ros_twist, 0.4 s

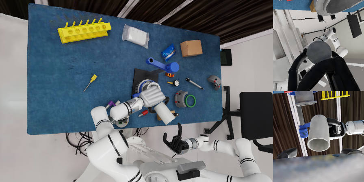R 216 -34 201, 91 40 7, -41 90 14, 87, tips -16 78 137, -27 151 147, -26 72 85, -38 80 64, -56 81 57. L 322 24 177, -67 -67 -32, 59 -74 33, 55, tips 27 89 121, 48 140 139, 41 79 83, 54 82 67, 68 86 54. Camera 345 507 967, 6 -42 -91, -1 -91 42

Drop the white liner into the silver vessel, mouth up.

right_twist: {linear: {x: 0.018, y: 0.006, z: -0.003}, angular: {x: -0.02, y: -0.04, z: 0.06}}
right_gripper: {position: 0.079}
right_thumb: {thumb_x: 0.000, thumb_y: 0.000, thumb_z: 0.000}
right_index: {index_x: 0.000, index_y: 0.000, index_z: 0.000}
right_middle: {middle_x: 0.000, middle_y: 0.000, middle_z: 0.000}
right_ring: {ring_x: 0.000, ring_y: 0.000, ring_z: 0.000}
right_little: {little_x: 0.000, little_y: 0.000, little_z: 0.000}
left_twist: {linear: {x: 0.000, y: 0.001, z: 0.000}, angular: {x: 0.00, y: 0.00, z: 0.00}}
left_gripper: {position: 0.010}
left_thumb: {thumb_x: 0.000, thumb_y: 0.000, thumb_z: 0.000}
left_index: {index_x: 0.000, index_y: 0.000, index_z: 0.000}
left_middle: {middle_x: 0.000, middle_y: 0.000, middle_z: 0.000}
left_ring: {ring_x: 0.000, ring_y: 0.000, ring_z: 0.000}
left_little: {little_x: 0.000, little_y: 0.000, little_z: 0.000}
